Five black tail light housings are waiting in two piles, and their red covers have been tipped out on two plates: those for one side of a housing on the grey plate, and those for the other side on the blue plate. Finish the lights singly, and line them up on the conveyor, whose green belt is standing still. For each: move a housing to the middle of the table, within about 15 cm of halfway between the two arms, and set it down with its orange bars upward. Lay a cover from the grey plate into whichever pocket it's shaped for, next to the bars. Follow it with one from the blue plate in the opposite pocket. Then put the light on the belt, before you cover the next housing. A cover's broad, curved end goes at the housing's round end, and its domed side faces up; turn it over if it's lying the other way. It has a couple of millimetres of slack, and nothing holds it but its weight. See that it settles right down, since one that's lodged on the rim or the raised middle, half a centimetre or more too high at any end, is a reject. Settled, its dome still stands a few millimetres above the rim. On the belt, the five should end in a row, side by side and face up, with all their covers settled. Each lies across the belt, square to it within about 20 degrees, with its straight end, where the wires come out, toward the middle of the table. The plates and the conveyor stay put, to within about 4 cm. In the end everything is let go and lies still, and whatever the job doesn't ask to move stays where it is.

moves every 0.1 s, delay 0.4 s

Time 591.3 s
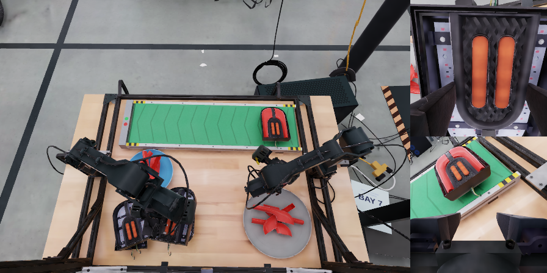C565 R572733336520573565586519452060 L481693273525593474405529512058

R493504479483480485500
R493504478482480486500
R493504478482479487500
R493503478482479488500
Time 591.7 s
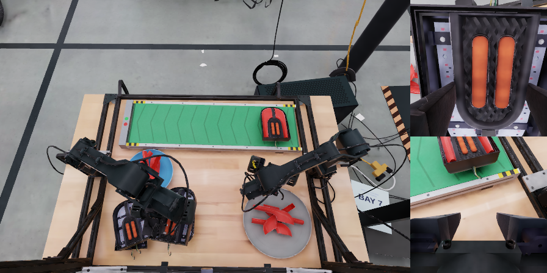C565 R570736329525581553596488474060 L481693273525593474405529512058

R493502478482479490500
R493501478482479491500
R494501479483478492500
R493500478483478493500
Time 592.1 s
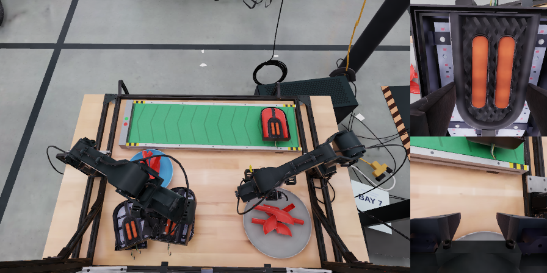C565 R567738320528588538594467506060 L481693273525593474405529512058

R493500478483479494500
R493500479483480495500
R494499481484480496500
R493498481485481497500
